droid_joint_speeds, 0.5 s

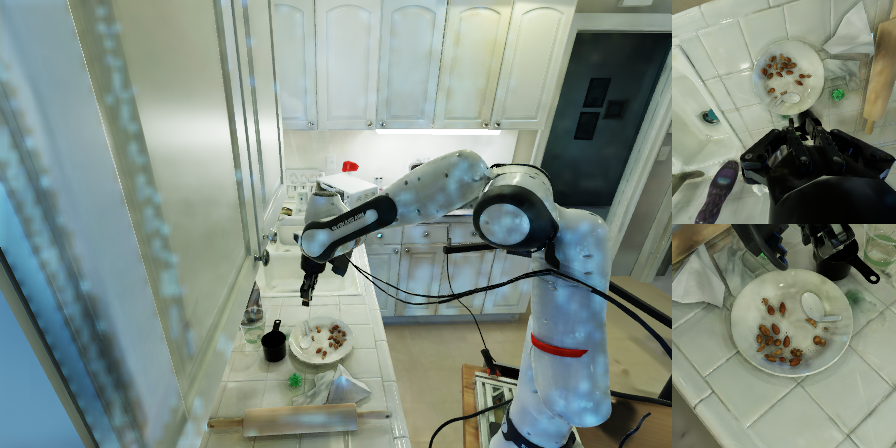R joints -6 11 -12 -115 12 134 -31, 601 -172 180, 16 4 -99, -10 99 3, 28. Camera 286 568 792, 27 -87 -41, -96 -29 0

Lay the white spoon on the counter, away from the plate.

[0.02, 0.23, -0.01, 0.14, -0.03, -0.03, 0.07, 0.68]
